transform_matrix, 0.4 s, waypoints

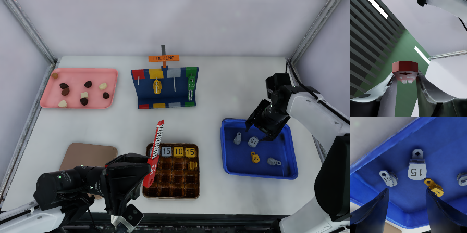R 340 -309 74, 18 -8 -98, -63 -77 -5, 47. L 130 26 356, -15 -92 35, 63 -37 -69, 26. Camera 27 -23 737, 49 1 -87, 1 -100 0
right matrix: 0.755 -0.632 0.175 0.340 -0.628 -0.773 -0.084 -0.309 0.189 -0.047 -0.981 0.074; gripper: 0.047
left matrix: -0.765 0.626 -0.151 0.130 -0.117 -0.365 -0.923 0.026 -0.633 -0.689 0.353 0.356; gripper: 0.026

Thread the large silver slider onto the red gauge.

right matrix: 0.768 -0.635 0.078 0.328 -0.632 -0.772 -0.066 -0.318 0.102 0.002 -0.995 0.063
left matrix: -0.765 0.626 -0.152 0.130 -0.115 -0.366 -0.924 0.026 -0.634 -0.689 0.352 0.356; gripper: 0.000
